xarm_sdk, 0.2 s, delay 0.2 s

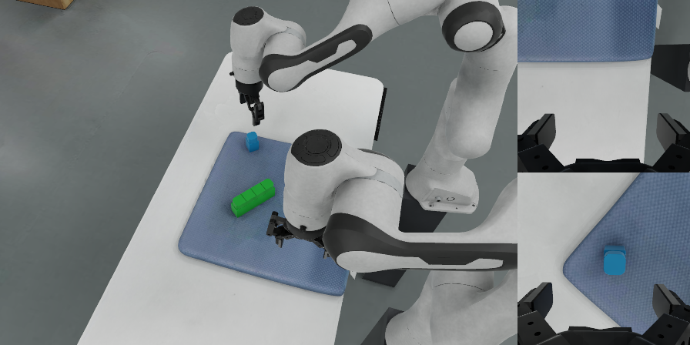R 573 -176 175, 2 -2 -100, -66 75 -3, 85. L 322 253 297, -2 0 -100, -100 -1 2, 85. Camera 296 645 1112, 17 -55 -82, -96 -29 0
right.set_servo_cartesian([572.5, -176.2, 175.2, -178.2, -0.1, -139.0])
right.set_gripper_position(847)
left.set_servo_cartesian([321.6, 253.0, 297.4, 178.7, -0.1, -89.2])
left.set_gripper_position(850)

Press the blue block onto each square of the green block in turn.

right.set_servo_cartesian([568.0, -170.1, 173.0, -180.4, -0.1, -139.5])
right.set_gripper_position(846)
left.set_servo_cartesian([321.6, 253.0, 297.3, 178.7, -0.1, -89.2])
